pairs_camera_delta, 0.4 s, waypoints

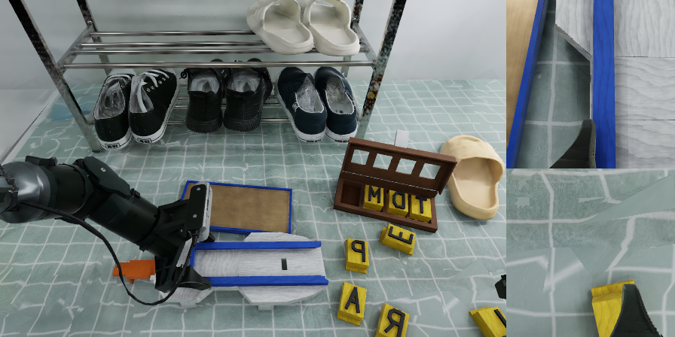R 394 178 462, -3 48 88, 100 1 2, 40. L -78 148 506, 56 57 60, 1 72 -69, 74. Camera 527, 0 -69 -72

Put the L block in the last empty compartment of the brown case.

R: position x=-11 y=+19 z=-14 rotation rx=+5.2 ry=-4.9 rz=-2.2 | L: position x=-1 y=+1 z=+2 rotation rx=+0.0 ry=-0.5 rz=+0.2 grip=-23
